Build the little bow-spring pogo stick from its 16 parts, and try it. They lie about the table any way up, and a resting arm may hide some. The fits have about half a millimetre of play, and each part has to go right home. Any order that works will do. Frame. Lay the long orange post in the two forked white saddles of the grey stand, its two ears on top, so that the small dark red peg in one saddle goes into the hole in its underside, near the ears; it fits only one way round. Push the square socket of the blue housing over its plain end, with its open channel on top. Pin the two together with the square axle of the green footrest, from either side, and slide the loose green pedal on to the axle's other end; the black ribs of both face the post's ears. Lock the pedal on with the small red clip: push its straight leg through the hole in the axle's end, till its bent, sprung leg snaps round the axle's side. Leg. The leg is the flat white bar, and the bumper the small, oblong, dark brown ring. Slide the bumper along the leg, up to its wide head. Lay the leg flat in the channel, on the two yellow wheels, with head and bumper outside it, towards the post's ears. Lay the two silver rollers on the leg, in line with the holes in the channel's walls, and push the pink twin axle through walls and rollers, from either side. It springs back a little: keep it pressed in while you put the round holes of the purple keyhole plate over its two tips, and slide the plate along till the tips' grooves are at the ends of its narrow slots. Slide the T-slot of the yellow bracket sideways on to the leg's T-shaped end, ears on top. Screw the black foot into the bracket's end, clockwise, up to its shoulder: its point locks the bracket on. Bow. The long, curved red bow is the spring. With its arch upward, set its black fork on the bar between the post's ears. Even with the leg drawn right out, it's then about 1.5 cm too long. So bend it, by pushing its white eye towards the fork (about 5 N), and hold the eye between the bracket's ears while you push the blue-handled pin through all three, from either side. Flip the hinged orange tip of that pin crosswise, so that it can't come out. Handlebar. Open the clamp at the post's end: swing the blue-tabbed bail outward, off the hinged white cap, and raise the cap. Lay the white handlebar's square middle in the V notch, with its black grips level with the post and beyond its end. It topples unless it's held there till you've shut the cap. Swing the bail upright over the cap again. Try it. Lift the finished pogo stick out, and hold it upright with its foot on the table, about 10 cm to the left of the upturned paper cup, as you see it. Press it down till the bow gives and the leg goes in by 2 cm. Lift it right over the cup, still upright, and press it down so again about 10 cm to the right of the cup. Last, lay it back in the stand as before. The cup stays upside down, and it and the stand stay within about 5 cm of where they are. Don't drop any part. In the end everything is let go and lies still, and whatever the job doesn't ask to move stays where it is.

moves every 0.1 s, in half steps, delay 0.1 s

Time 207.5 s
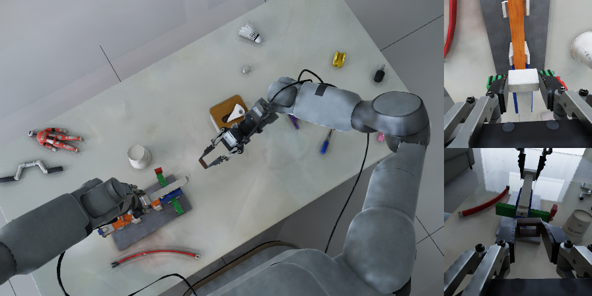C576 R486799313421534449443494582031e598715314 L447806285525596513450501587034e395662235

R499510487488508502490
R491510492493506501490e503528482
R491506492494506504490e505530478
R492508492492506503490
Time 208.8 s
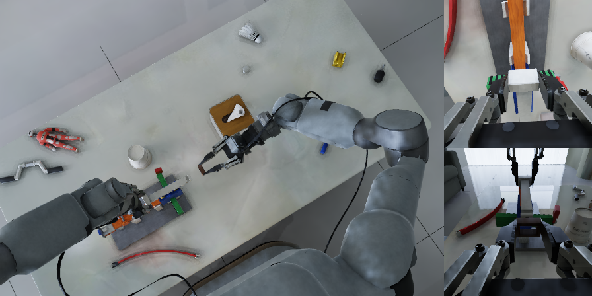C576 R484802310417527452450501587031e601722308 L448806286527595514451501587034e394662234

L495502496505498489490
L495504496505498489490
L497502497503498493490
L495502496
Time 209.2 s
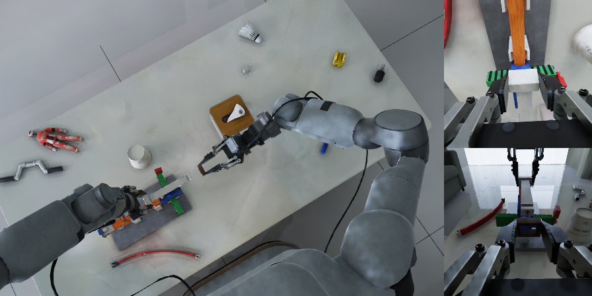C576 R484802309417527452450501587031e601723308 L447807286534593518450502587034e392663230

hold
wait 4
R489502495
R479504489
R475500487
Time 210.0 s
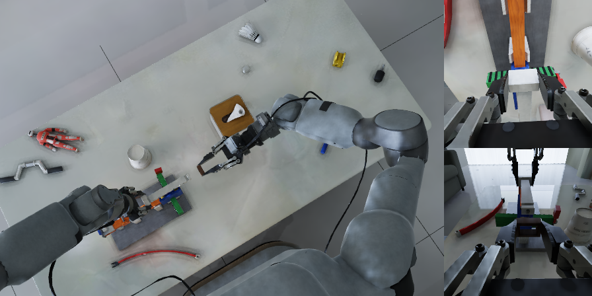C576 R482802309417527452450501587031e600723308 L447807285534592518450502586034e392663230

R481500488
R482500490e503514488
R485500489501500498490e504516486
R488498493
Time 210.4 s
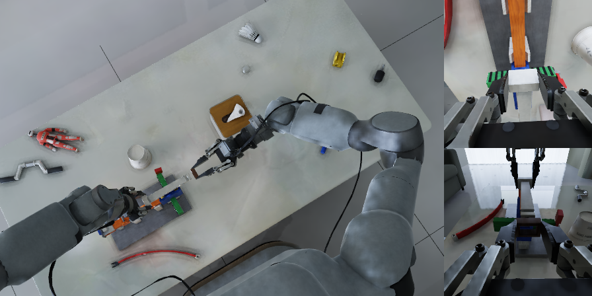C576 R478802306417528452450501586031e599725307 L447807285534592518450502586034e392663230

R492498494
R493502497
R492502494
R492502494
